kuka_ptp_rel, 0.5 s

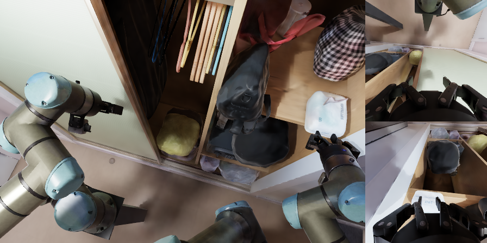R joints 39 -124 142 -149 -57 -42, 438 -402 1301, 76 -8 -65, 0 99 -12, 43. L joints 59 -131 127 -102 -80 -32, 332 311 1302, 32 2 -95, -6 100 0, 88. Camera 82 -30 2010, 36 11 -93, 28 -96 0

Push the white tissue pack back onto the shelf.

R: PTP_REL {A1 8.80, A2 11.85, A3 -5.45, A4 -9.99, A5 -5.97, A6 7.38}
R: GRIP(43.8)
L: PTP_REL {A1 -9.38, A2 7.10, A3 15.72, A4 -16.91, A5 0.37, A6 -13.75}
